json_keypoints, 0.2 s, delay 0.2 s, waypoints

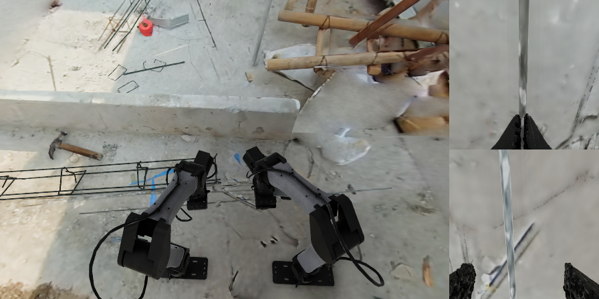R 230 -76 78, 1 -4 -100, -100 -10 0, 66. L 207 154 72, 1 0 -100, 99 12 2, 5. Camera -132 36 968, 54 3 -84, 5 -100 -1
{"right": {"points": [229.0, -70.4, 198.4, 272.8, -71.5, 78.7, 187.2, -79.9, 78.3]}, "left": {"points": [205.2, 153.2, 192.1, 219.4, 155.1, 72.3, 194.6, 152.1, 71.9]}}

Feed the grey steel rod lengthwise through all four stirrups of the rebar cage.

{"right": {"points": [232.9, -71.7, 187.5, 276.2, -66.9, 67.8, 191.0, -76.0, 67.3]}, "left": {"points": [208.9, 141.0, 199.0, 219.6, 142.5, 79.0, 199.7, 140.3, 78.9]}}
